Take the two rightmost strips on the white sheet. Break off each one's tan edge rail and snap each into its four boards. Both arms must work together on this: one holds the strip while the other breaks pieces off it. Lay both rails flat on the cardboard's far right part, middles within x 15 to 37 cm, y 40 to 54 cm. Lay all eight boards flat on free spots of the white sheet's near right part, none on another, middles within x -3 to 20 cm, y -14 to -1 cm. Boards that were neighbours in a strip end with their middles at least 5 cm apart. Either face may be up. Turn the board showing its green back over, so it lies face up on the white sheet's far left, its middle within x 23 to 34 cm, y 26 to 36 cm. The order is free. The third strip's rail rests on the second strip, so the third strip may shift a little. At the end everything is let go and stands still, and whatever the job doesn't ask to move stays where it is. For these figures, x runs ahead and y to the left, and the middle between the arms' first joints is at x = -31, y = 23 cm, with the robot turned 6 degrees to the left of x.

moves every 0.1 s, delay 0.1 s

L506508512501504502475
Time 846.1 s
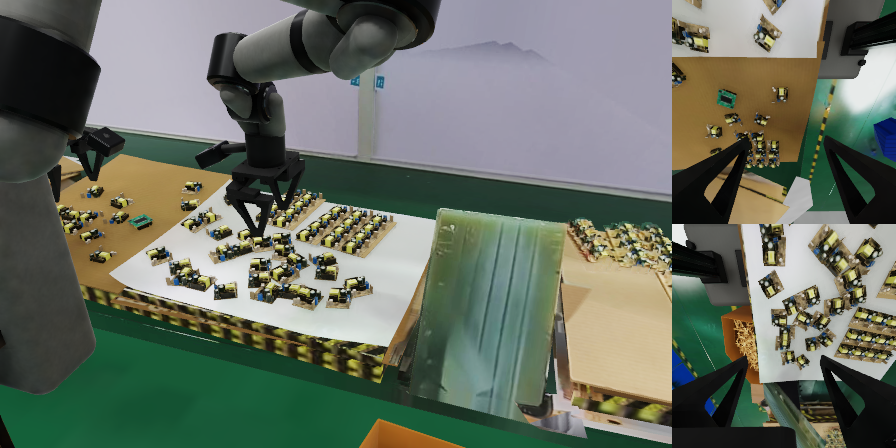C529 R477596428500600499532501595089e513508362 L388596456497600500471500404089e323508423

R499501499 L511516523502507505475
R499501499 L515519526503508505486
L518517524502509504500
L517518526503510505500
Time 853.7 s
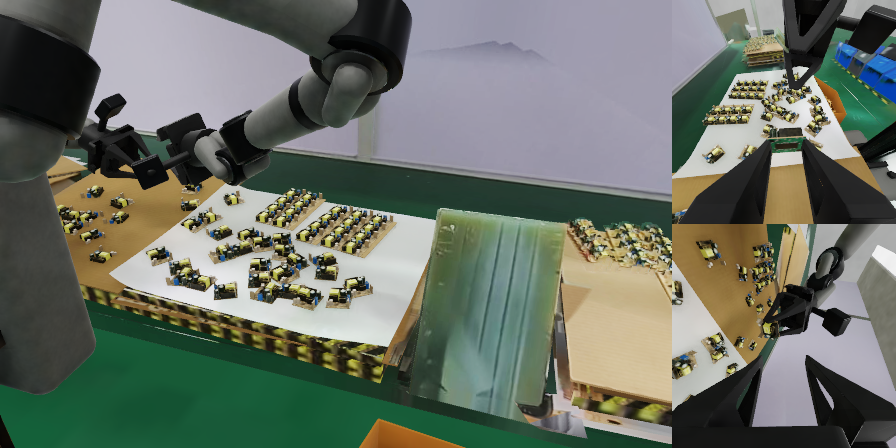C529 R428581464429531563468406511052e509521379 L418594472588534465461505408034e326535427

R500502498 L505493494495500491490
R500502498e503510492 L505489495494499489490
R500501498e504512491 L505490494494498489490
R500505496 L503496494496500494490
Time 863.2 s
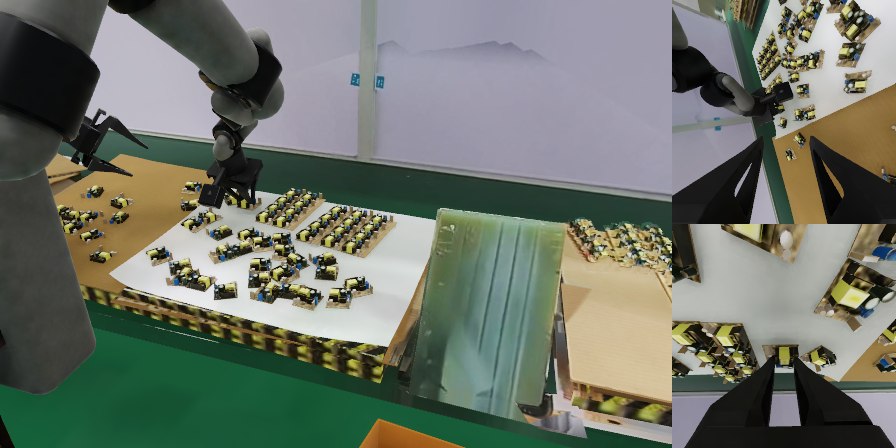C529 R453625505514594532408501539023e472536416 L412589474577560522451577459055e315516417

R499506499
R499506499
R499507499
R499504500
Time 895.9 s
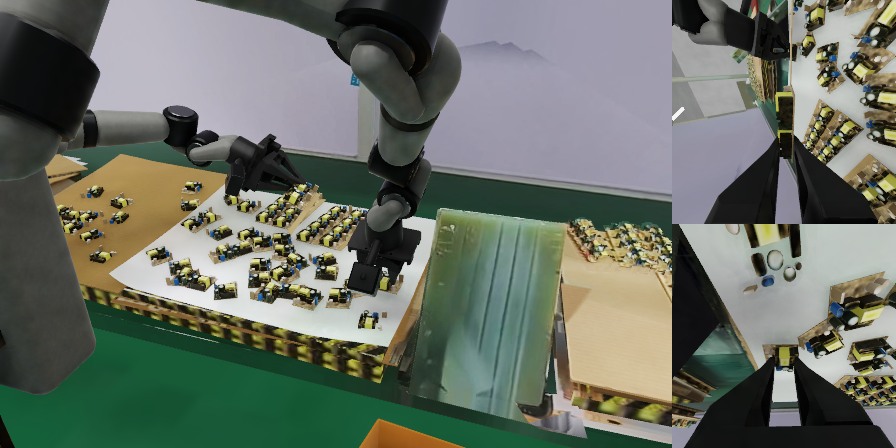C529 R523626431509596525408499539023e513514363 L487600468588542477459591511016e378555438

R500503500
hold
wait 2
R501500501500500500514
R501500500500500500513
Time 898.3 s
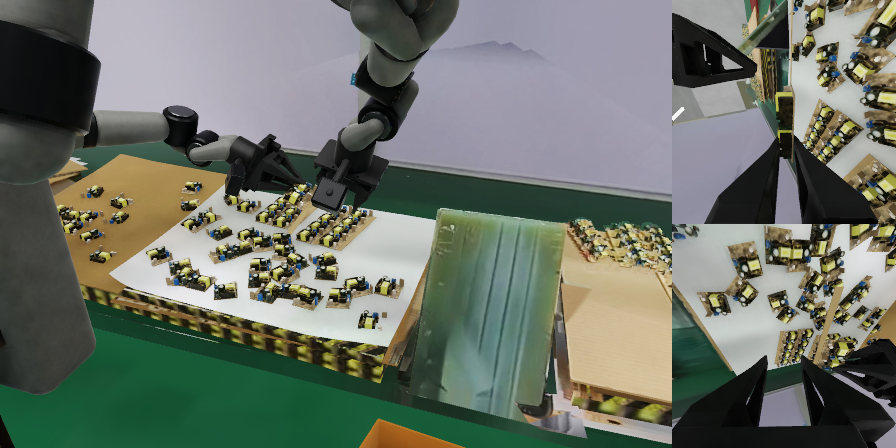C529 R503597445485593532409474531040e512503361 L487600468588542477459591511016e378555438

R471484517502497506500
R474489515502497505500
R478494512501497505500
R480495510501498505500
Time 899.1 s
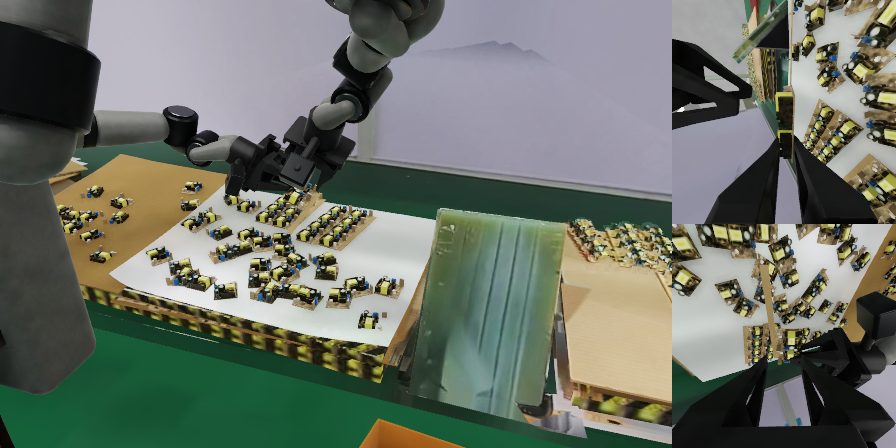C529 R489591455472590535411463526040e512504367 L487600468588542477459591511016e378555438

R495504503501499503500
R496503503
R496503504501500502500
R496503503
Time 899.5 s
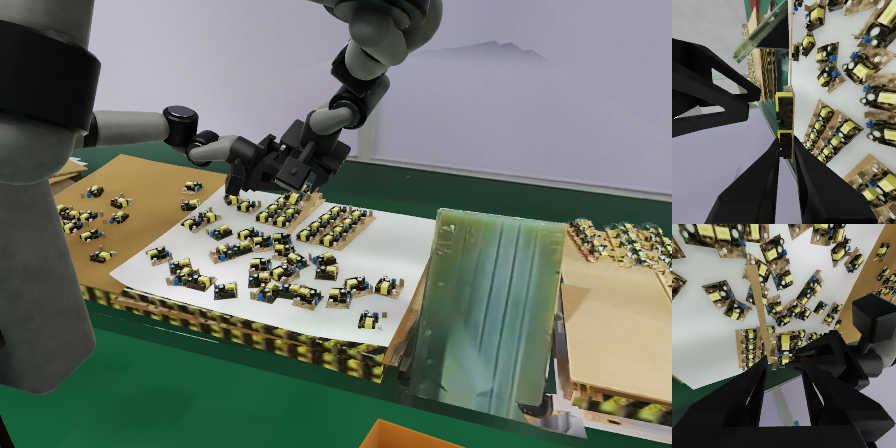C529 R486593456469588536412459524040e512506368 L487600468588542477459591511016e378555438

R497504503500499502500
R498502502
hold
R499500498
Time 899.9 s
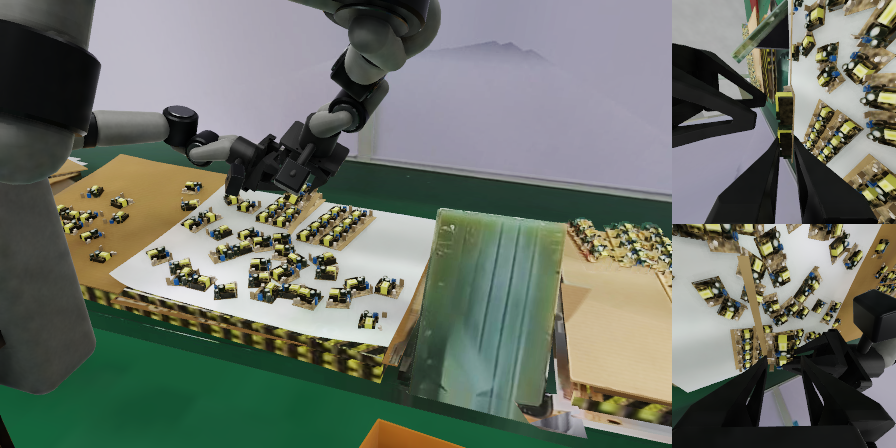C529 R486594457468587536413458524040e512508369 L487600468588542477459591511016e378555438

R499500498
R499500498
R499500498
R499500498
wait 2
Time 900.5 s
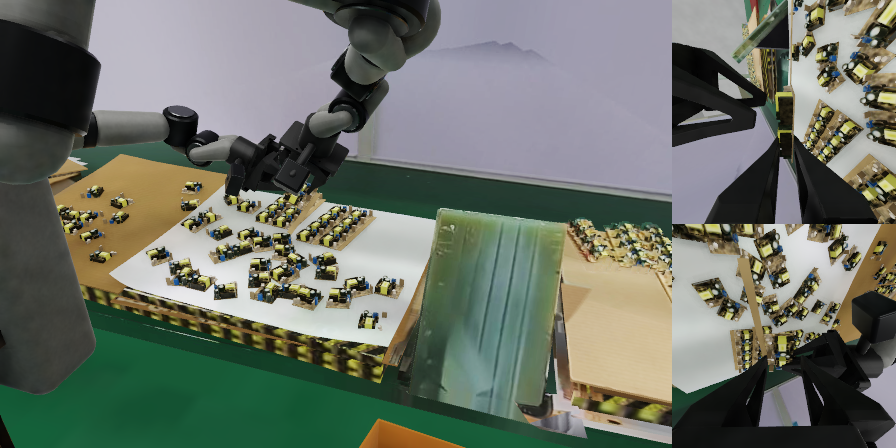C529 R485594457467587536413457523040e512508369 L487600468588542477459591511016e378555438

hold
R499505501
R497510501
R496512503
R496510505
R497508505
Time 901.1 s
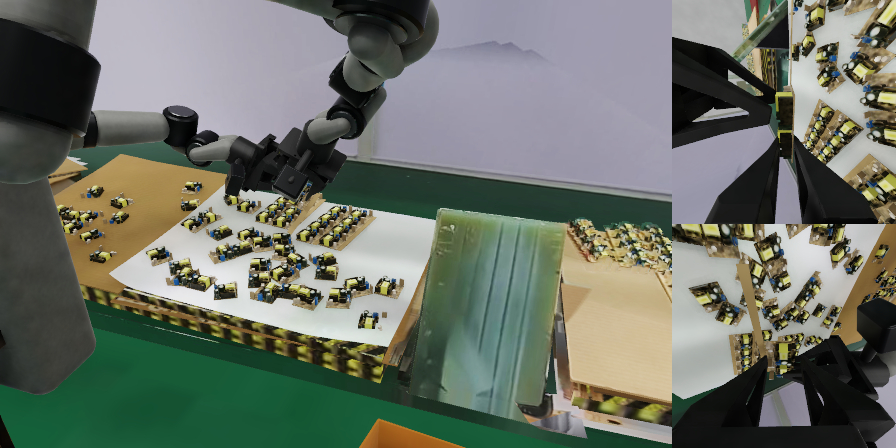C529 R484597457467588535413457523040e512509370 L487600468588542477459591511016e378555438

R498506505
R500504504
R501503503
R501501503501502499460
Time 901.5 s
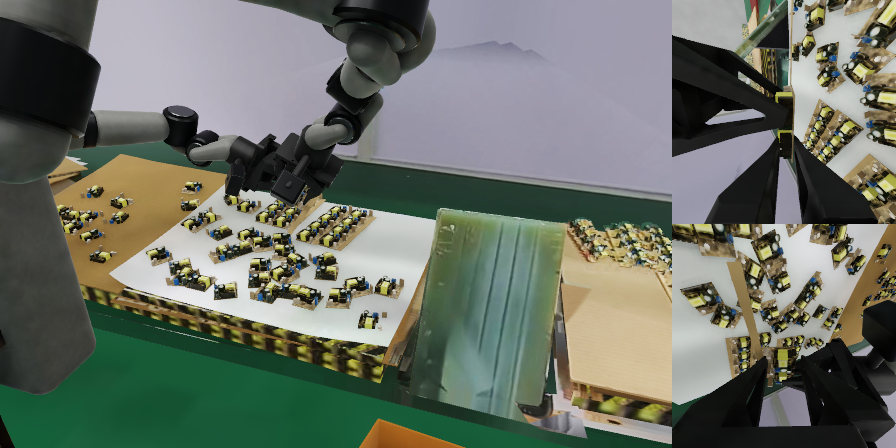C529 R483599458466587535413457523040e512511372 L487600468588542477459591511016e378555438

R501500503501502500460
R500500502500501500474
R500500501500500500477
R500500501500500500477
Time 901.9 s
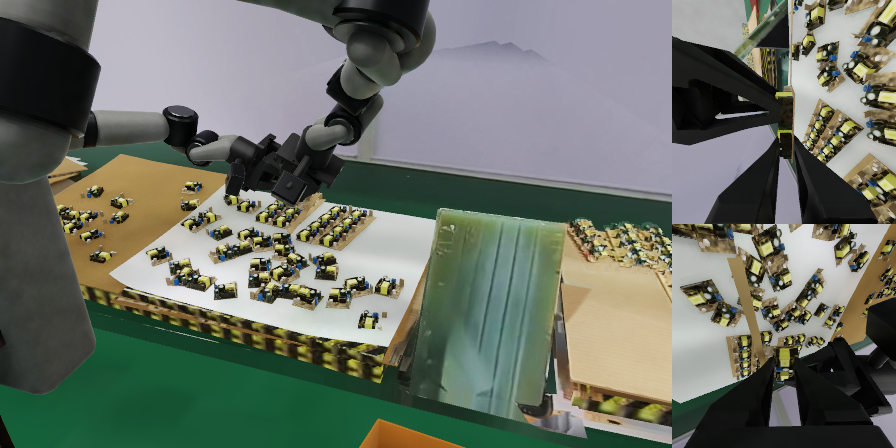C529 R484599458467587536413457523023e512511371 L487599468588542477459591511016e378555438

R500500502500501500477
R499499497
R497498492
R496497489
R495497486
R502486487
R512473492
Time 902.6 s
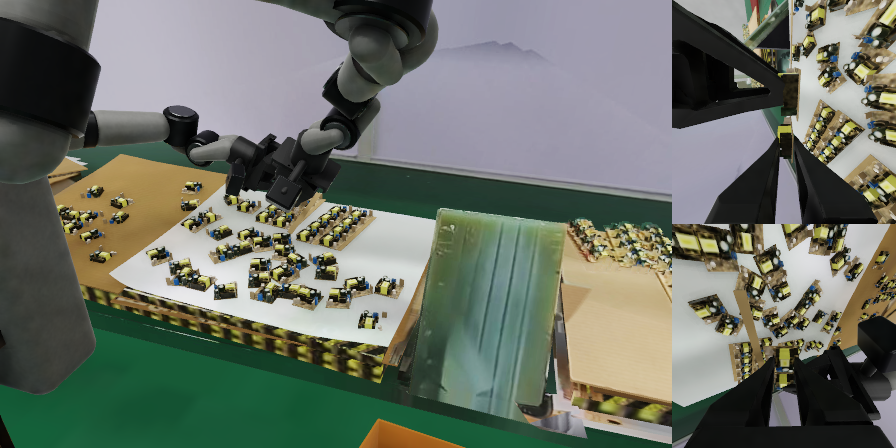C529 R482599453466588535413457524023e512509368 L487599468588542476459591511016e378555438

R525484496500502495490
R531503497499503491490
R525512495498502492490
R526517493497503492490
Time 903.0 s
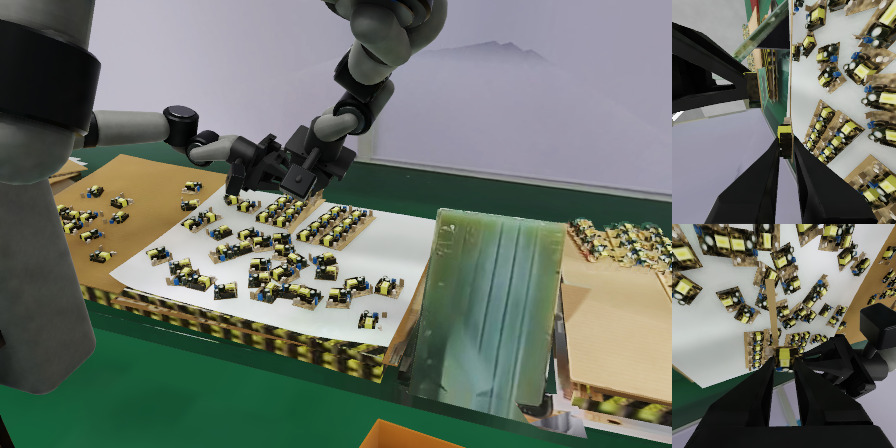C529 R490595452472589536411462525023e512505365 L487599468588542476459591511016e378555438

R529519493496503492490
R530519493496503492490
R527520494497503492490
R525522494497503491490
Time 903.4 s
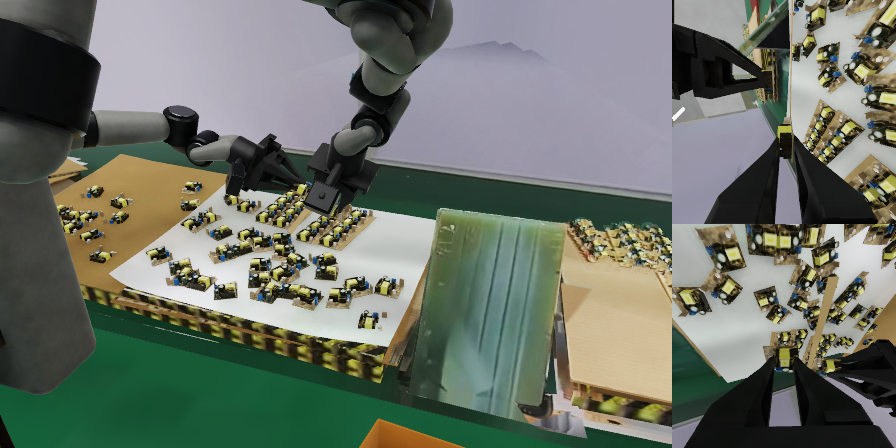C529 R502601449483593533409473530023e512507365 L487599468588542476459591511016e378555438

R523520495497503492490
R520522496497503491490
R518527497497503489490
R513531496496503489490
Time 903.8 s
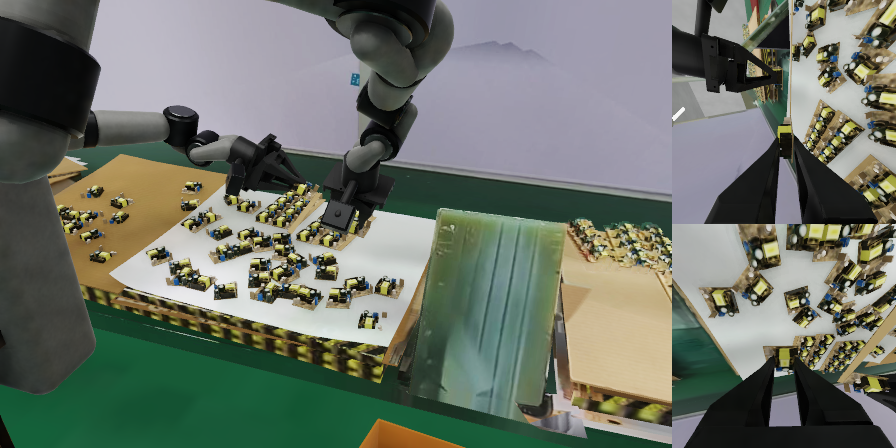C529 R511609447496596529407486534023e513510367 L487599468588542476459591511016e378555438

R507528496497503492490
R504522499498502494490
R505517500499502495490
R504511500499502496490
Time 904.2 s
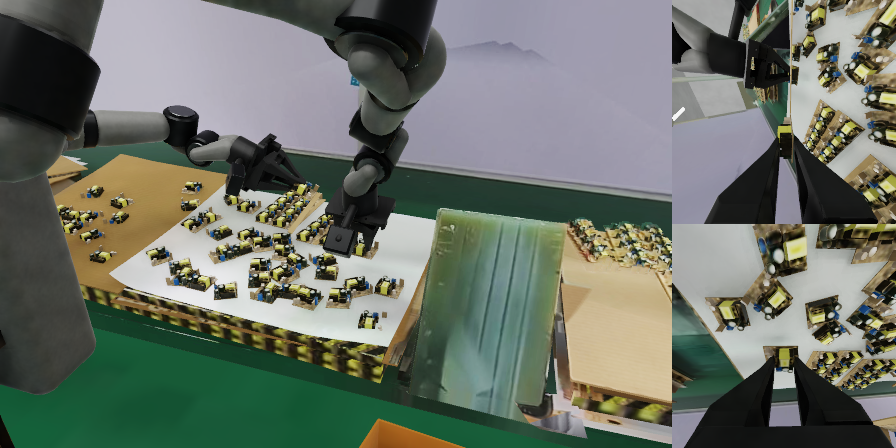C529 R513619446506596526407496537023e512514370 L487599468588542476459591511016e378555438

R502510499
R502510500
R502510500
R501508501
